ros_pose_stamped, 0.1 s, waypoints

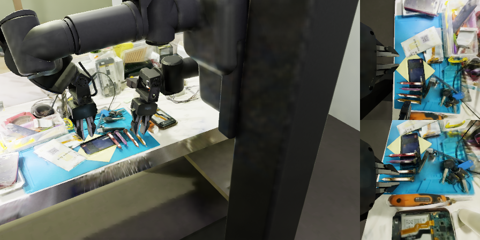R 244 184 33, -1 27 -96, 0 -96 -27, 22. L 222 385 107, 0 1 -100, 0 -100 -1, 21. Camera -776 635 807, 71 -44 -55, -52 -85 0
right_pose: {position: {x: 0.2440, y: 0.1844, z: 0.0329}, orientation: {x: -0.991, y: -0.001, z: 0.003, w: 0.135}}
right_gripper: {position: 0.0222}
left_pose: {position: {x: 0.2224, y: 0.3850, z: 0.1066}, orientation: {x: -1.000, y: -0.002, z: 0.000, w: 0.003}}
left_gripper: {position: 0.0212}

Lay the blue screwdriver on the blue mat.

right_pose: {position: {x: 0.2468, y: 0.1417, z: 0.0562}, orientation: {x: -0.990, y: 0.001, z: 0.004, w: 0.139}}
right_gripper: {position: 0.0212}
left_pose: {position: {x: 0.2224, y: 0.3855, z: 0.1064}, orientation: {x: -1.000, y: -0.003, z: -0.002, w: -0.001}}
left_gripper: {position: 0.0208}
